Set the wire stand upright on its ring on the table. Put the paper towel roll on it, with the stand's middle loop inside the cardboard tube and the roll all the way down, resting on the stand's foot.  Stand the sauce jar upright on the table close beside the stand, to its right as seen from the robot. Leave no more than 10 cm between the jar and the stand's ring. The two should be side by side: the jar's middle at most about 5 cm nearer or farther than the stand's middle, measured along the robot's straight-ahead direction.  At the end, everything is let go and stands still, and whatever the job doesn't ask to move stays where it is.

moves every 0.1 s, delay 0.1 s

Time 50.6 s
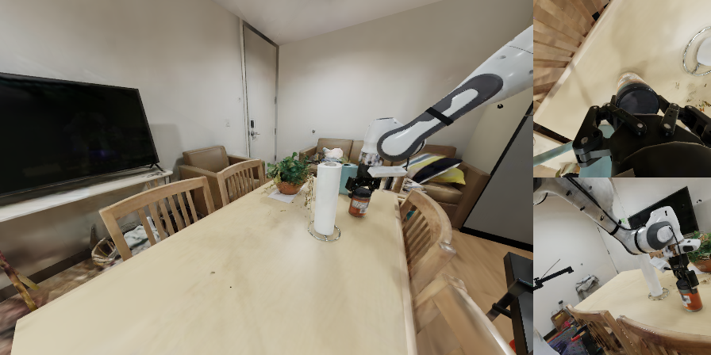C522 R607592405498600502401498487088e658458320

R505496496504502498460
R505497496503502498460
R502497496502501498460
R501498498501501499460
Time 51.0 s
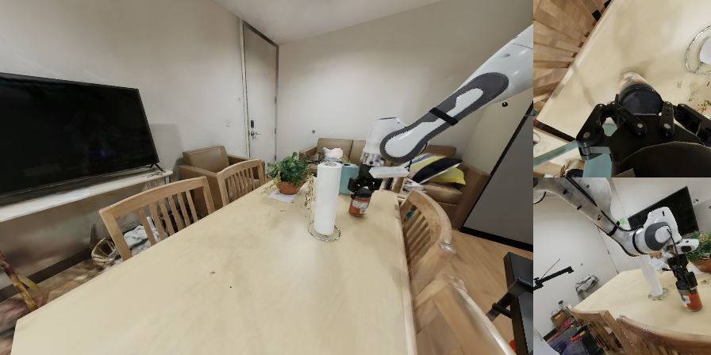C522 R609591404499600505401499489074e658457319

R500498500500500499460
R500498502500500500460
R500498503
R500498503
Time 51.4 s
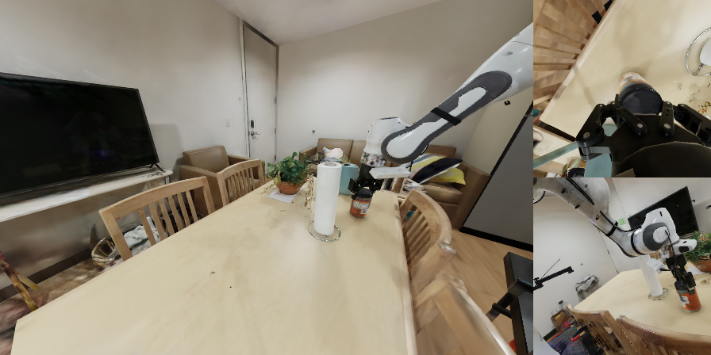C522 R609591403500600506401500489074e657456318

R499499503
R499499502
R499500502
R499500502
R499500502
R499500502
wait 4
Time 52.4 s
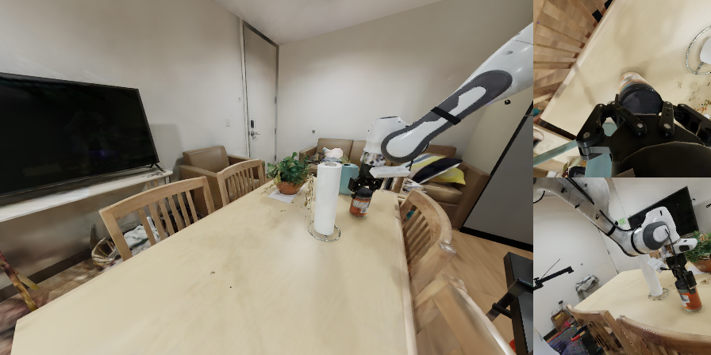C522 R609590404500600506401500489074e657456318

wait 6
R499494500
R499486500
R488476497500495500490
R477469494500491500490
R466473489500488500490
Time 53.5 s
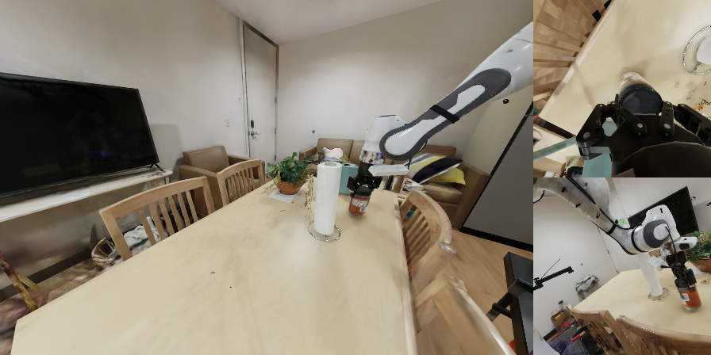C522 R607588405499600506401500487074e657455318

R462481487500486500490
R465490487500487499490
R474496489500490499490
R481502492500492499490
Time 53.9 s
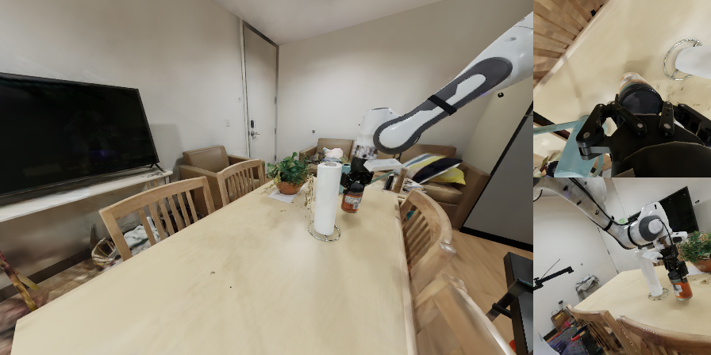C522 R595583401498600505403499474074e654454317

R486506495501493499490
R491507498501495499490
R494510500501497499490
R498511502
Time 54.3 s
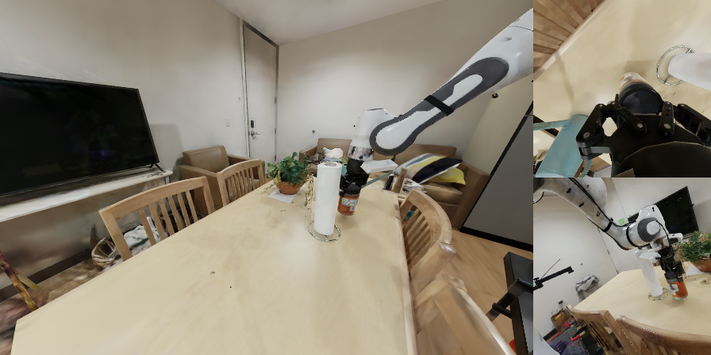C522 R591584399498600504405499469074e652455317

R500511504
R501511505
R501511506503498499490
R501510506503498499490
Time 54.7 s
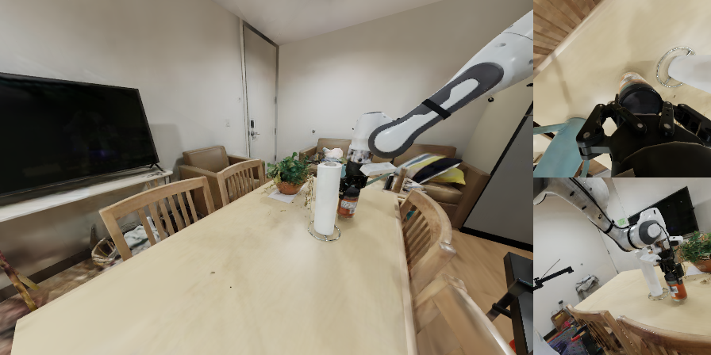C522 R590587398498600503405499468074e652456318

R500509506503499499490
R500508507503499499490
R499506507504499499490
R499504507504499500490
